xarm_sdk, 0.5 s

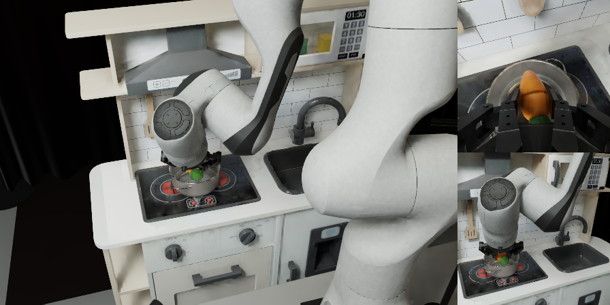R 445 199 67, 59 -20 -78, -31 -95 1, 33. Camera -401 340 738, 78 -20 -60, -26 -97 -1
arm.set_servo_cartesian([445.1, 199.0, 67.2, 179.5, -38.5, -17.9])
arm.set_gripper_position(335)

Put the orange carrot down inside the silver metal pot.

arm.set_servo_cartesian([446.0, 200.7, 54.6, 179.8, -36.7, -17.9])
arm.set_gripper_position(2)
